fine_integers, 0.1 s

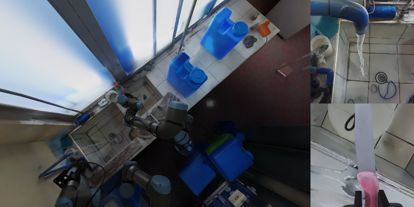R 553 -134 74, 0 0 -100, -89 -46 0, 20. L 370 376 426, 47 2 -88, 2 -100 -1, 88. Camera 216 -193 1378, 14 -12 -98, -67 -75 0
55292,-13443,7439,-26831,16331,63,2046,36992,37566,42635,-30304,-234,-7595,8759

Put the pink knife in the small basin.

53311,-20738,7438,-27855,14519,63,0,36992,37567,42636,-30304,-234,-7595,8760
